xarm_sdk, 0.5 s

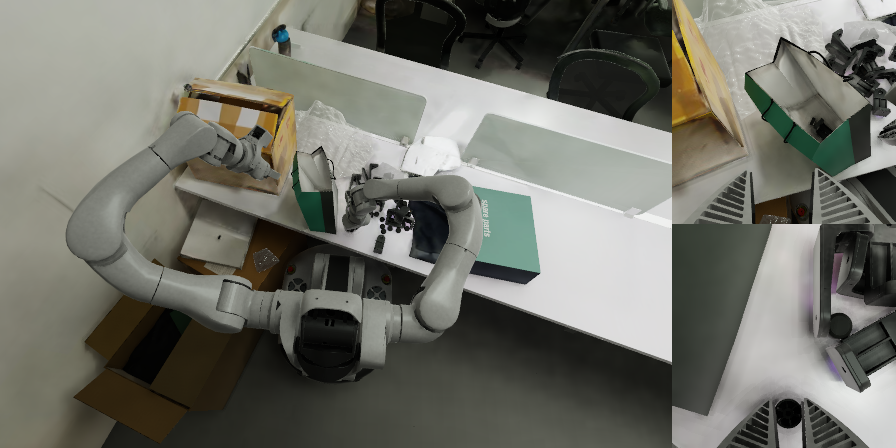R 471 -41 20, 16 6 -98, 37 -93 0, 20. L 463 238 388, 42 -18 -89, -49 -87 -6, 45. Camera -178 -13 1317, 45 3 -89, 9 -100 2
right.set_servo_cartesian([470.5, -40.7, 20.0, 180.0, -10.0, 21.8])
right.set_gripper_position(139)
left.set_servo_cartesian([463.1, 238.3, 388.4, -176.0, -27.1, -31.3])
left.set_gripper_position(318)

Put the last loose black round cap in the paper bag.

right.set_servo_cartesian([462.2, -41.3, 91.3, 180.1, -11.0, 23.1])
right.set_gripper_position(0)
left.set_servo_cartesian([463.2, 238.2, 388.5, -176.0, -27.1, -31.3])
left.set_gripper_position(322)
